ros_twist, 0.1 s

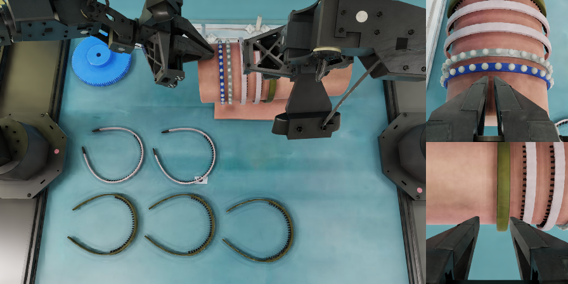R 113 -104 241, 35 1 -94, -6 100 -1, 27. L 152 25 211, 5 -84 -54, -100 -6 0, 0. Camera -149 2 690, 26 3 -96, 1 -100 -2

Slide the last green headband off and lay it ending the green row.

right_twist: {linear: {x: 0.000, y: 0.000, z: 0.000}, angular: {x: 0.02, y: 0.00, z: 0.02}}
right_gripper: {position: 0.027}
left_twist: {linear: {x: 0.000, y: 0.000, z: 0.000}, angular: {x: 0.03, y: 0.01, z: -0.01}}
left_gripper: {position: 0.000}
